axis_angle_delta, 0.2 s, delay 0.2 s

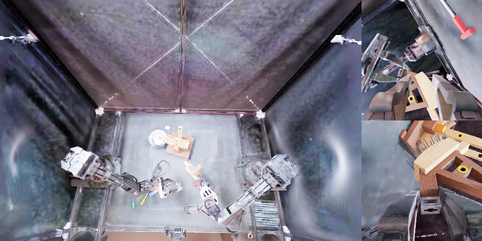R -63 -120 204, 76 29 -58, 43 44 79, 22. L -92 -4 166, 12 -97 -19, 53 22 -82, 31. Camera -165 3 1142, 42 -1 -91, 1 -100 1

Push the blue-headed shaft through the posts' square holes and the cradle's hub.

right position: 6.7 -2.4 -1.1; rotation: -0.16 0.12 0.98 9.7; gripper: 1.0
left position: -2.3 0.1 -0.4; rotation: 0.27 -0.74 -0.62 12.4; gripper: 3.2
